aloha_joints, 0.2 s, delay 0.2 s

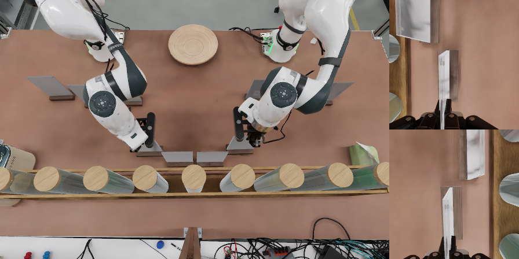R joints 24 29 3 -88 0 118 -64, 616 -207 211, 0 4 -100, 100 1 0, 7. L joints -15 22 -13 -100 6 123 58, 595 244 210, 0 -2 -100, -100 -4 0, 7. Camera 874 19 1046, -35 0 -94, -1 100 0
[-0.260, 0.390, -0.222, -1.738, 0.100, 2.140, 1.021, 0.08, 0.411, 0.498, 0.054, -1.541, 0.004, 2.061, -1.110, 0.08]

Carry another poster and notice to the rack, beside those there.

[-0.266, 0.537, -0.203, -1.518, 0.135, 2.053, 1.051, 0.00, 0.411, 0.649, 0.036, -1.311, -0.027, 1.960, -1.127, 0.00]
